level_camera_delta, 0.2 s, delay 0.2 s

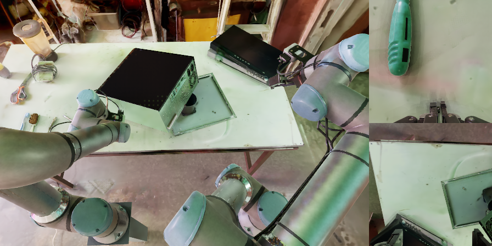R 349 583 492, -5 88 46, -100 -2 -6, 87. L -358 978 511, 2 100 4, 47 -4 88, 6. Camera 995, 1 86 50, 100 -1 0

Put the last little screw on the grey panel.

L516469478516500514494
